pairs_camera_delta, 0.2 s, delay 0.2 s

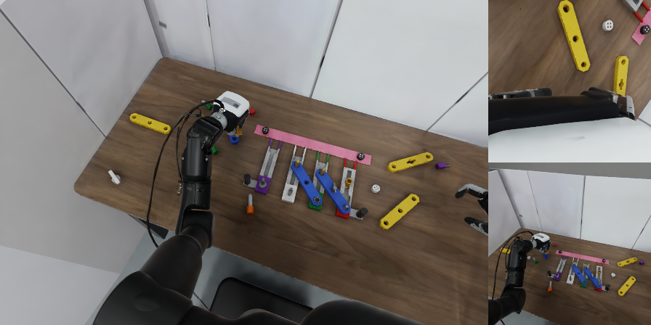R 536 111 694, -26 20 95, -26 -96 13, 47, tips -48 125 171, -44 187 168, -39 122 101, -55 121 97, -76 122 92. L -23 -105 883, 2 45 89, 62 -71 34, 10, tips 27 142 172, 25 168 171, 27 120 107, 46 120 106, 67 124 106. Camera 807, 0 -44 -90

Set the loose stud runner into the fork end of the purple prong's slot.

R: grip=-1 thumb thumb_x=+0 thumb_y=+0 thumb_z=+0 index index_x=+0 index_y=+1 index_z=+0 | L: position x=+98 y=-5 z=+2 rotation rx=+0.6 ry=+12.3 rz=+26.1 grip=-10 index index_x=+0 index_y=+0 index_z=+0
